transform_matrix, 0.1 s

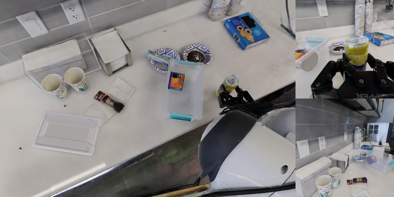R 465 -409 111, 99 -5 -16, -6 -99 -9, 59. Camera 159 14 863, 39 -8 -92, -20 -98 0
matrix: 0.152 -0.060 0.987 0.465 -0.095 -0.994 -0.046 -0.409 0.984 -0.086 -0.156 0.111; gripper: 0.059

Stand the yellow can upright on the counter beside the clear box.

matrix: 0.120 -0.065 0.991 0.463 -0.156 -0.987 -0.046 -0.406 0.980 -0.149 -0.129 0.121; gripper: 0.019
